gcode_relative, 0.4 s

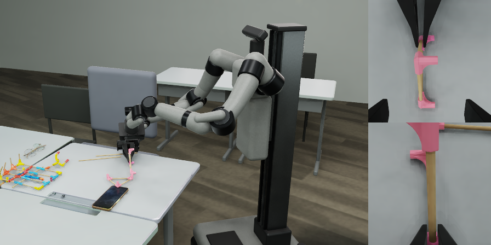R 555 -128 25, 5 86 -50, 100 -6 0, 7. L 552 -38 153, -4 -57 -82, -100 7 0, 52. Base. Camera 739 1605 832, -23 -91 -34, -97 24 0

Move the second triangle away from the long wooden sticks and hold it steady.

T1 G91 G1 X-0.1 Y0.0 Z-0.2 A0.1 B0.0 C-0.2 S0.0
T2 G91 G1 X1.5 Y-5.2 Z-9.5 A0.1 B-0.3 C0.2 S51.6
